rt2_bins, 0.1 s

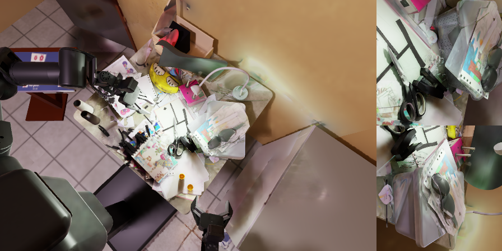R 338 -275 158, 74 52 -43, 58 -81 0, 107. L 407 162 171, 29 -64 -71, -91 -41 0, 42. Camera 323 -159 892, 19 19 -96, 70 -71 0

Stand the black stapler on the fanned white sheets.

0 131 139 124 127 129 119 1 128 128 128 128 128 128 155
